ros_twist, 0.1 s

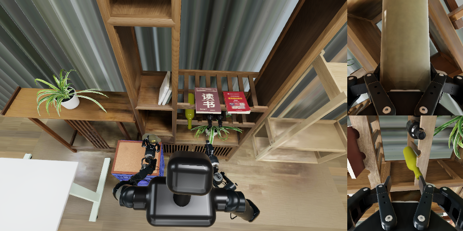R 405 -186 -303, 97 21 -10, -10 -1 -99, 56. L 470 216 -394, 99 -1 -16, 10 83 55, 75. Camera -111 30 897, 52 2 -85, 5 -100 0

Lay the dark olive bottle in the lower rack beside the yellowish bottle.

right_twist: {linear: {x: -0.071, y: 0.023, z: 0.027}, angular: {x: 0.02, y: -0.08, z: 0.15}}
right_gripper: {position: 0.056}
left_twist: {linear: {x: -0.014, y: -0.123, z: 0.053}, angular: {x: 0.47, y: -0.22, z: -0.32}}
left_gripper: {position: 0.035}
